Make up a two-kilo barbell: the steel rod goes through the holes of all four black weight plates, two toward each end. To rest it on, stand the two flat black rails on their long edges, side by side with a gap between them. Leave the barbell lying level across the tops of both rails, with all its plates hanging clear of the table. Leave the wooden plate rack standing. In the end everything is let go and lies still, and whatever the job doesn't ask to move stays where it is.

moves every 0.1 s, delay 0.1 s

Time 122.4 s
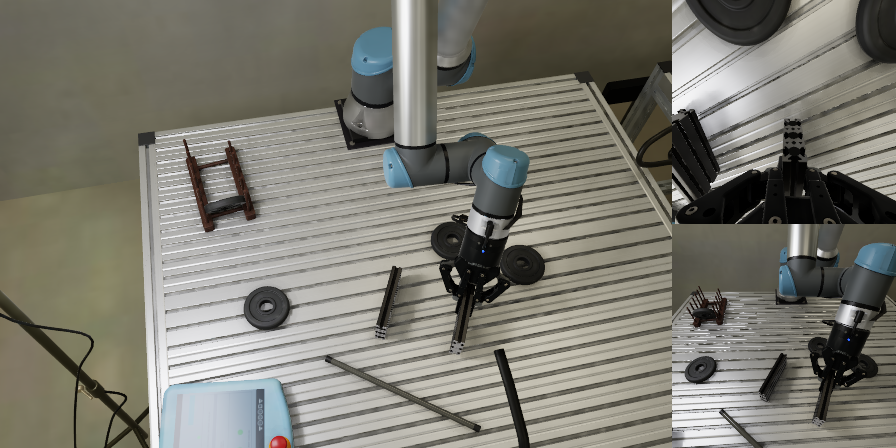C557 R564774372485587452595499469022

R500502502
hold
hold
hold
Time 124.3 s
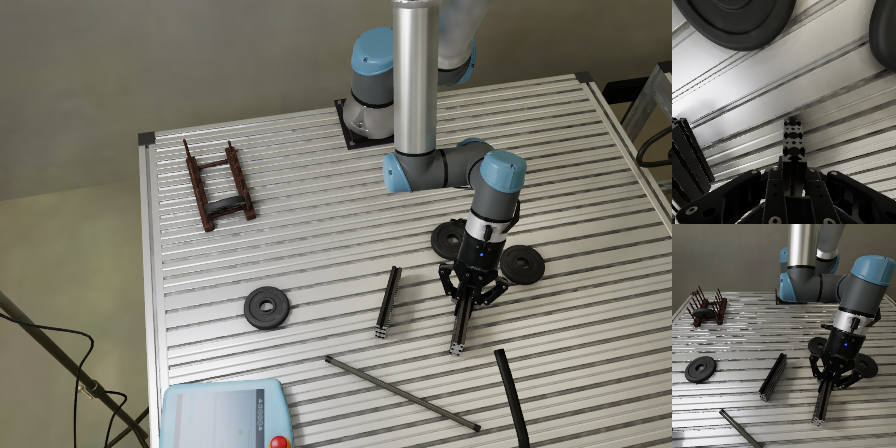C557 R565779373485587452595500470022

R499500499500500500528
R499500499500500500528
R499500500500500500528
R500500500500500500516
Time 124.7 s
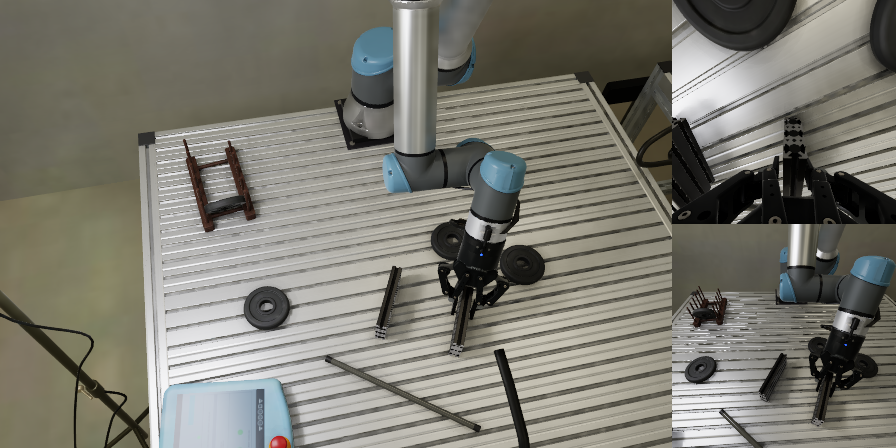C557 R565779373485587452595500470041

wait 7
R500493500
R500486500
R500469500
R500453499
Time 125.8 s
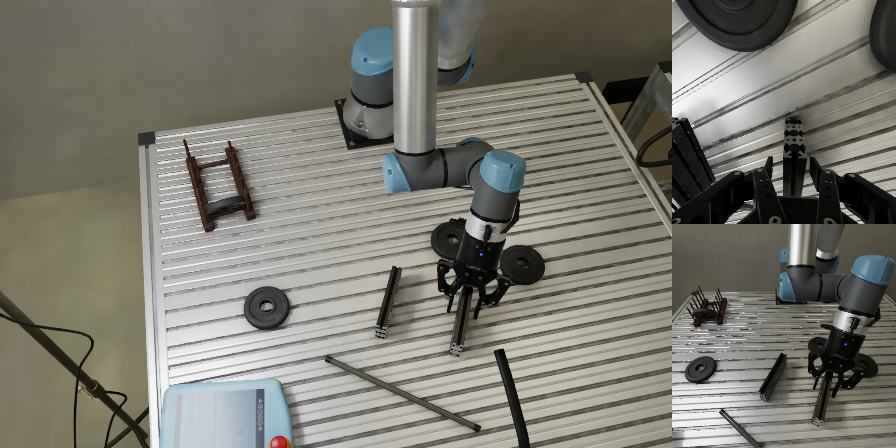C557 R565779373485587453595500470050

R497446495501508497495
R493444492502516495495
R488446487503523492495
R484447483503528491490
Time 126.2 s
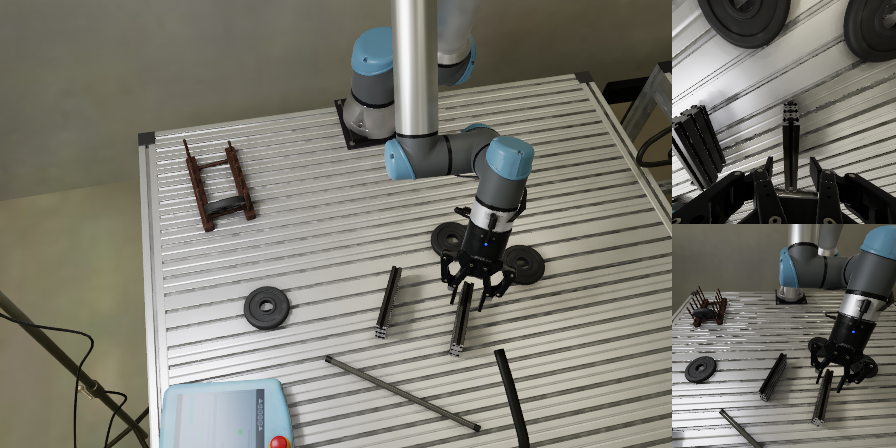C557 R564767372484588454594499465047

R480448479504531490500
R477448476504532490500
R474448472504533490500
R472448469504533490504
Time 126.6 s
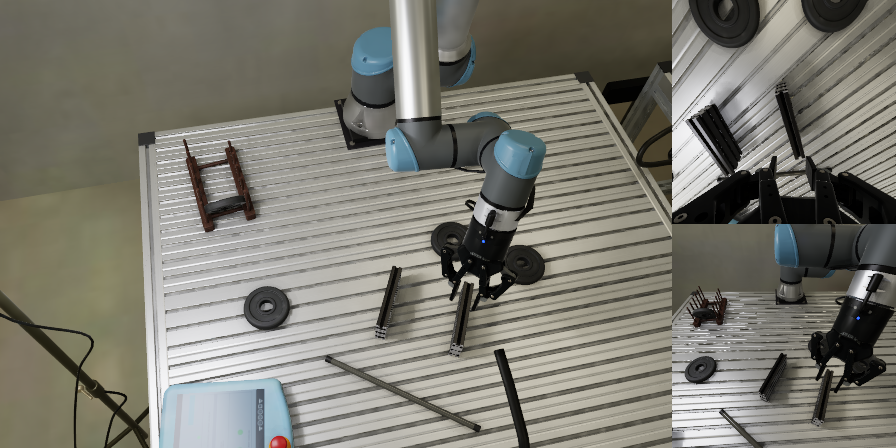C557 R560755367481590462582493443040

R477460476503525492505
R484472483502517495505
R490483491501510497505
R495490495500505498500
